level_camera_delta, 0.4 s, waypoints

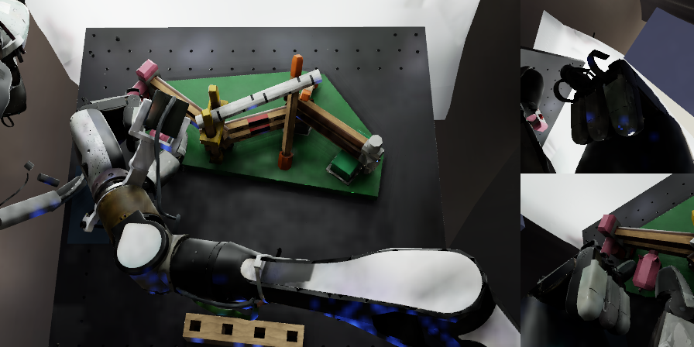R -146 788 380, 29 88 37, 80 -1 -60, 24, tips 40 95 66, 43 45 71, 23 74 2, 36 73 -13, 47 71 -29. L -322 707 400, 15 99 -1, -30 5 95, 19, tips 35 -94 75, 32 -47 77, 25 -73 17, 41 -70 5, 56 -67 -8. Camera 854, -3 93 37, 100 3 0

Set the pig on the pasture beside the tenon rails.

R502509500502507499476i500500500m500500500l500500500 L500500500500500500506t500501500i500500500
